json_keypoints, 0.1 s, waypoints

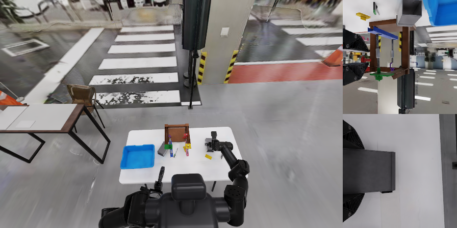R 619 -333 45, 50 -3 -86, -6 -100 0, 72. L 325 144 207, 97 -24 0, 0 1 100, 18. Camera -84 47 1376, 65 1 -76, -2 -100 -3
{"right": {"points": [558.6, -328.9, 148.3, 621.5, -286.6, 44.5, 616.1, -378.7, 44.7]}, "left": {"points": [208.9, 172.6, 206.9, 325.4, 143.8, 225.8, 325.3, 143.4, 188.0]}}

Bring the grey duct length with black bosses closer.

{"right": {"points": [558.1, -328.7, 148.1, 621.0, -289.1, 44.3, 615.7, -376.0, 44.5]}, "left": {"points": [209.1, 172.1, 207.4, 325.6, 143.4, 226.6, 325.5, 143.0, 188.3]}}
